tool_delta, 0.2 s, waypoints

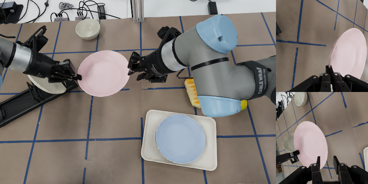R -32 514 303, -57 80 20, 75 60 -26, 34. L -249 566 327, 59 80 12, 79 -60 15, 4. Camera 785, -4 91 42, 100 4 0

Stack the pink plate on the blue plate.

R499500502500500500501 L500502501499500500496
